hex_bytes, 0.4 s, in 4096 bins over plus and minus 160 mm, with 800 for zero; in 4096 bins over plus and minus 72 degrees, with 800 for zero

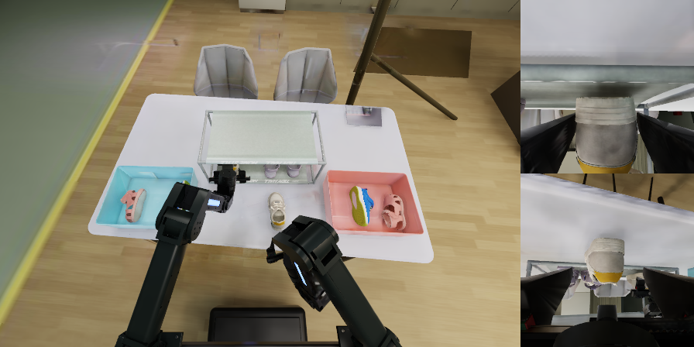R 90 796 133, -19 61 77, -97 0 -24, 82. L -128 820 431, 0 55 83, -100 1 -1, 59. Camera 859, 0 89 45, 100 0 0

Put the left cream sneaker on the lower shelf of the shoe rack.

8008008008008008000018427FB85A802805802C51
